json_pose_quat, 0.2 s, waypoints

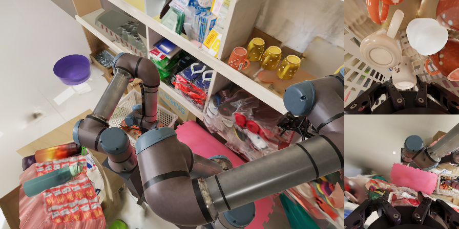R 253 -344 1077, 0 0 -100, -1 100 0, 88. L 284 335 304, -37 -53 -77, 82 -57 0, 66. Camera -248 -144 1723, 49 28 -82, 49 -87 0
{"right": {"position": [0.253, -0.344, 1.077], "rotation": [0.001, 0.005, -1.000, -0.002], "gripper": 0.088}, "left": {"position": [0.284, 0.335, 0.304], "rotation": [0.157, 0.833, 0.435, -0.303], "gripper": 0.066}}

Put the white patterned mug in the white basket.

{"right": {"position": [0.254, -0.344, 1.077]}, "left": {"position": [0.284, 0.335, 0.302], "rotation": [0.158, 0.834, 0.435, -0.302], "gripper": 0.025}}
